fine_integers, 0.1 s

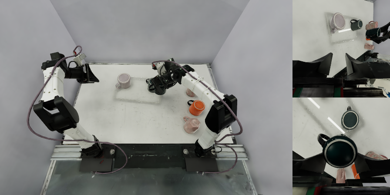R 368 -91 182, 39 37 -84, 67 -74 -1, 84. L 381 332 242, 50 -58 -65, -24 -81 53, 46. Camera -112 12 858, 51 0 -86, 0 -100 0
36786,-9056,18249,-26338,-10099,-7698,8379,38132,33210,24199,23995,-1000,7606,4591

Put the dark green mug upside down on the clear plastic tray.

37444,-5283,17630,-26723,-9778,-7862,6406,38135,33206,24194,23991,-1009,7596,4667
